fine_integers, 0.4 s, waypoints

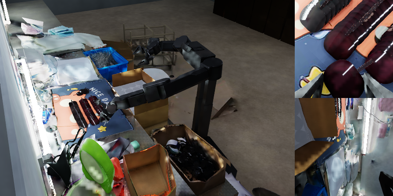R 374 -238 237, 93 2 -37, 37 -1 93, 99. L 724 132 46, 47 -33 -82, -61 -80 -2, 56. Camera 914 1482 1116, -28 -78 -56, -94 34 0
37440,-23848,23695,14787,14912,10323,9924,72423,13220,4603,26912,-9173,8581,5622

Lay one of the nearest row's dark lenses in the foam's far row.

37394,-23760,23893,14787,14912,10323,9988,67207,11470,13426,26985,-9218,8655,5270
